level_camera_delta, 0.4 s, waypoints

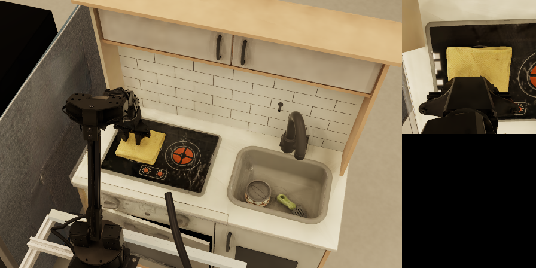R -173 1034 763, 1 100 3, 95 0 -31, 30. Camera 1066, 0 80 60, 100 0 0

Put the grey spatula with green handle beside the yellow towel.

R640476441510458501512
